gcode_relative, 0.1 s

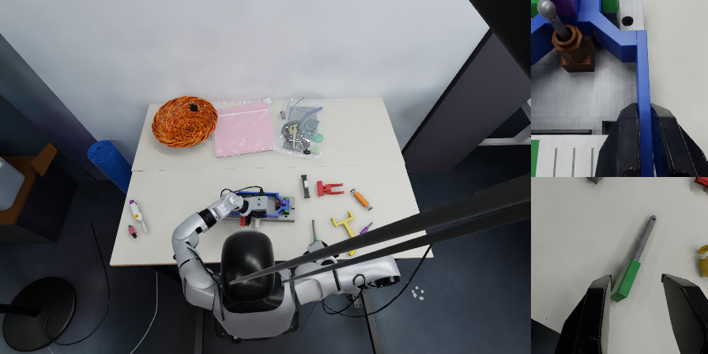R 160 -215 62, 81 12 -58, 40 -84 37, 31. L 287 -35 55, -6 -70 -71, -100 10 -1, 6. Camera -104 -33 1046, 49 -1 -87, -5 -100 -2

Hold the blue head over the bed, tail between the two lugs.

T1 G91 G1 X-0.3 Y0.3 Z-1.3 A2.7 B-0.1 C-3.0 S31.2
T2 G91 G1 X0.0 Y0.0 Z0.0 A0.0 B0.0 C0.0 S0.0
